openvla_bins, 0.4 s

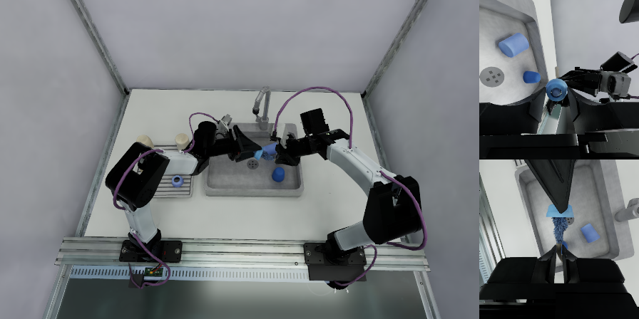R 132 0 912, -72 17 67, 26 -83 49, 11. L 55 -33 915, 92 -18 35, 25 -42 -87, 47. Camera 931, 1 -50 -86

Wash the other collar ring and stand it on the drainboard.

128 128 128 128 128 128 0 128 128 128 128 128 128 4
